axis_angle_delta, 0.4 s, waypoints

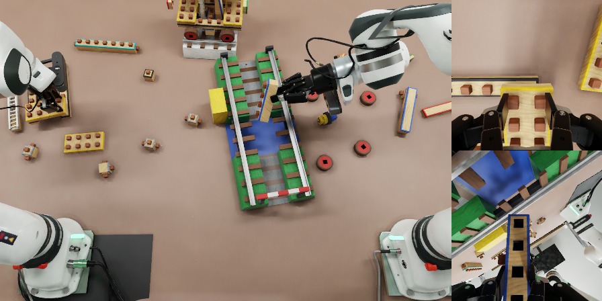R 401 -115 181, -15 92 -35, -85 6 52, 32. L 435 581 72, -2 -1 -100, -97 -23 2, 45. Camera -93 19 1035, 35 1 -94, 0 -100 -1

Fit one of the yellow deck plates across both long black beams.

right position: 0.0 0.0 0.0; rotation: -0.58 0.69 -0.44 0.5; gripper: 0.0
left position: 1.1 0.6 -1.0; rotation: 0.24 -0.53 -0.82 1.7; gripper: 0.6
